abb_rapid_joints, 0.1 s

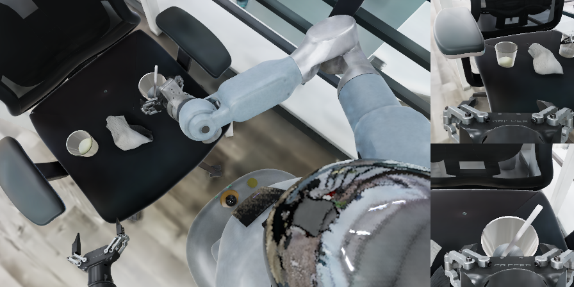R joints -4 58 -57 108 96 -7 74, 539 -24 512, 74 7 -67, 9 -100 0, 103. L joints 108 -78 -72 -136 -16 33 42, 300 320 568, 78 -24 -58, -29 -96 0, 104. Camera 138 57 1385, 16 -13 -98, -63 -78 0
T_ROB_R: MoveAbsJ [-3.6,58.4,-56.9,108.3,95.6,-7.4,74.0], vmax, fine, tool0;
T_ROB_R: g_MoveTo 103.1;
T_ROB_L: MoveAbsJ [108.3,-78.0,-71.6,-136.0,-15.7,33.0,41.7], vmax, fine, tool0;
T_ROB_L: g_MoveTo 103.6;

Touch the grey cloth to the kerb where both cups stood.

T_ROB_R: MoveAbsJ [-3.2,57.2,-56.4,113.0,96.7,-7.6,77.7], vmax, fine, tool0;
T_ROB_R: g_MoveTo 103.5;
